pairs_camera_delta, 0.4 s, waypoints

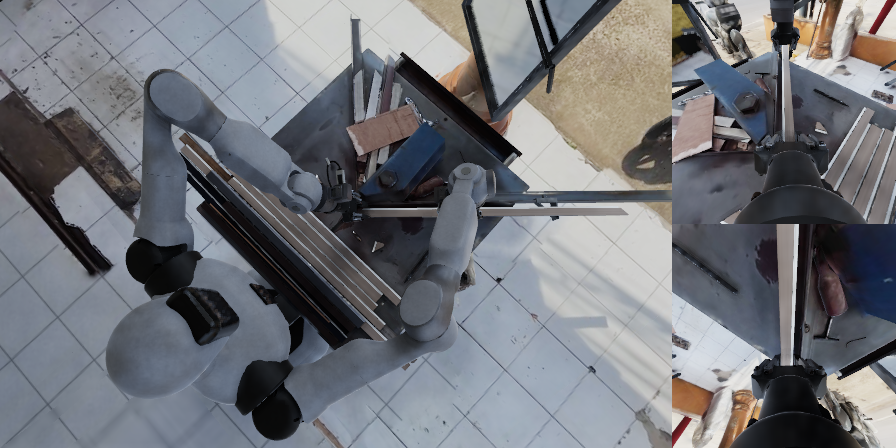R 427 -38 1189, 38 18 91, -1 -98 20, 28. L 99 -36 1186, 62 15 77, 1 98 -20, 28. Camera 1219, 0 -20 -98

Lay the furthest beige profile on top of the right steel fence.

R: position x=+5 y=-4 z=+6 rotation rx=+0.0 ry=+0.3 rz=-0.1 grip=-28 | L: position x=+7 y=-3 z=+1 rotation rx=+0.0 ry=+0.4 rz=-0.5 grip=-28
